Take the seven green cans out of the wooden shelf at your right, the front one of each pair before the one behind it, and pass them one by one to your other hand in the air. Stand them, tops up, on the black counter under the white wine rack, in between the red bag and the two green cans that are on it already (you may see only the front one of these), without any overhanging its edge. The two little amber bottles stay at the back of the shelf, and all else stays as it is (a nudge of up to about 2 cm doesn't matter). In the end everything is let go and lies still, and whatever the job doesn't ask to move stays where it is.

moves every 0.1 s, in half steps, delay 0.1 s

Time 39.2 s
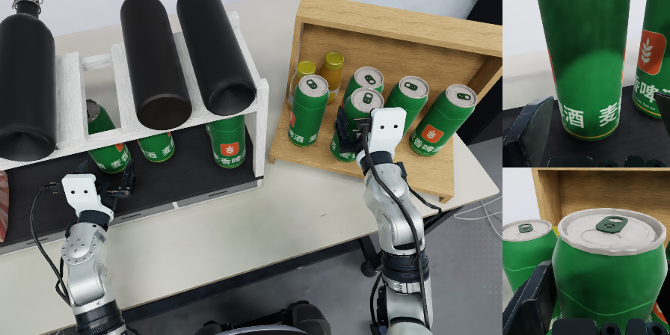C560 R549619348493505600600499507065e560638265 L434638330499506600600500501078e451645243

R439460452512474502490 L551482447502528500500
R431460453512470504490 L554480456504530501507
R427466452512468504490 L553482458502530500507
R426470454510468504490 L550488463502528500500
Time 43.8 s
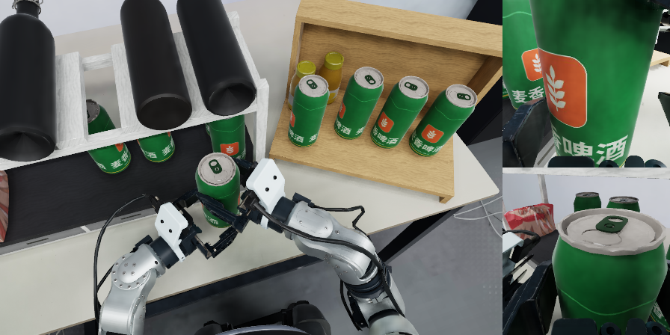C560 R484615310414504551551501586065e550639268 L491634307572505569569498428085e452648235

L510502512500498502467
L505500507502498500467
R500496500 L508498499502502500480
R500494500 L511496496502506498486
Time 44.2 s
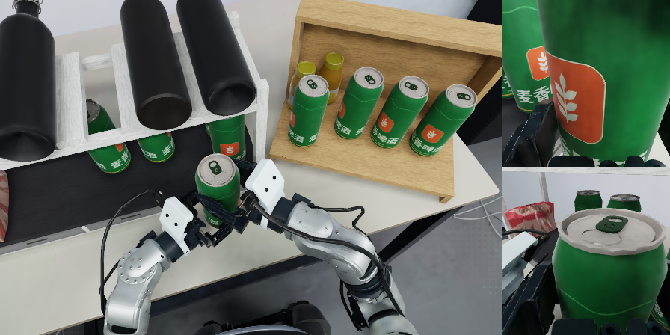C560 R484615309414505551551501586065e550639268 L491635310569507572572498430066e453648237

R500494500 L511496496502504498486
R500494500 L511496498502504498486
R502510500498502498521 L512480498508506499490
R504524503493502495521 L514464500514506498490
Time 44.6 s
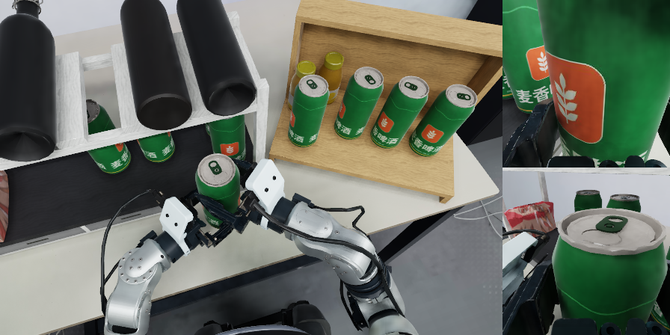C560 R484614310414504551551501586068e550639268 L491635310570507571571498430066e453648237

R521536493491502491515 L495460507514502498490
R543544486488504488500 L475456516517496497490
R564538494491512491500 L452464519514488498490
R574532506493518493500 L438468521512482498490
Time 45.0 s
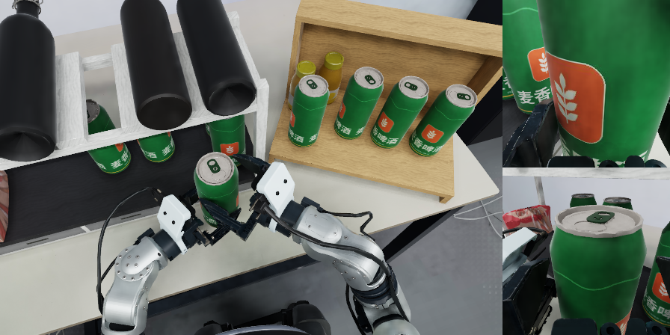C560 R489615309416503554554501584085e553640266 L489634311570507571571498430066e452647237

R561532512493518493500 L447468516512484498490
R553530523493520495500 L441470517512482498490
R550532532491522494500 L433470516512478498490
R554536541491526493500 L420470518512474498490
